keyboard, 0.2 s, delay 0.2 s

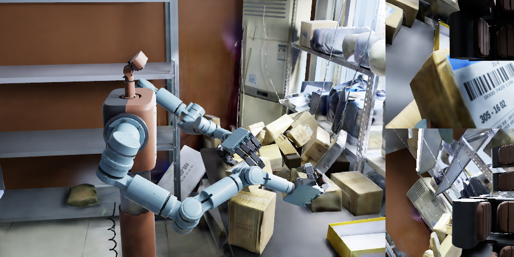R 435 636 1302, 7 -48 88, -55 -75 -36, 42, tips -73 -72 109, -80 -123 116, -58 -137 114, -14 -82 62, 5 -91 50. L 218 661 1373, 52 85 -2, 59 -38 -72, 99, tips -70 59 115, -101 178 110, -71 179 110, -12 83 62, 8 91 51. Base. Head 0 50. Camera 966, 0 34 94, 100 0 0

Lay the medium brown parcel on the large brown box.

R> z3 L> a4 s5 x49
